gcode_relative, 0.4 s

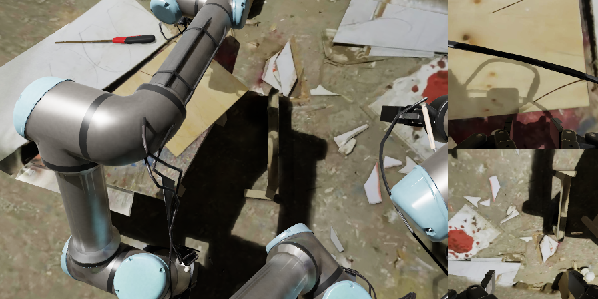R 371 -288 768, 47 0 -88, 0 100 0, 88. L 724 209 495, -2 0 -100, 70 72 -1, 50. Camera 74 -3 1333, 32 10 -94, 12 -99 -7

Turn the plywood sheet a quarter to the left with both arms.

T2 G91 G1 X-3.2 Y-8.6 Z-1.1 A0.3 B-0.3 C1.3 S50.1
